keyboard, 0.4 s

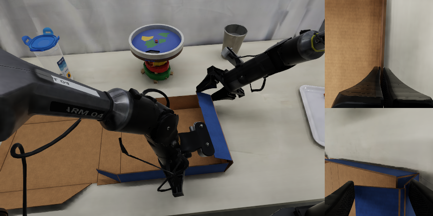R 134 465 435, -69 71 13, 72 69 7, 63. L 35 490 201, 24 97 2, 10 0 -99, 2. Camera 548, -1 78 63, 100 2 0

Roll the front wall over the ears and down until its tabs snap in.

R> d2 f9 s5 l11 x25 L> x2
